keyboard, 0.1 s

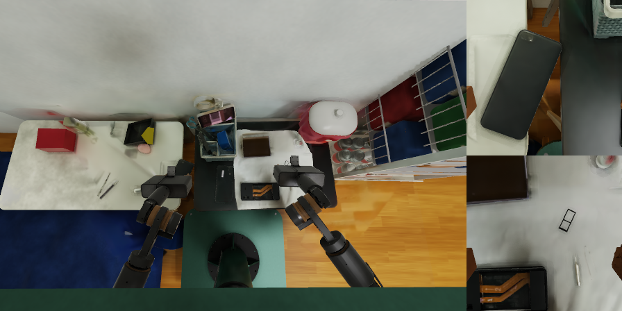R 212 718 110, 1 91 41, 100 0 -2, 69. L -219 739 78, 0 91 42, 100 0 0, 72. Base. Head 0 78. Camera 920, 0 98 21, 100 0 0

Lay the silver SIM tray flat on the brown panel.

R> d6 f21 w4 k2 e4 x14
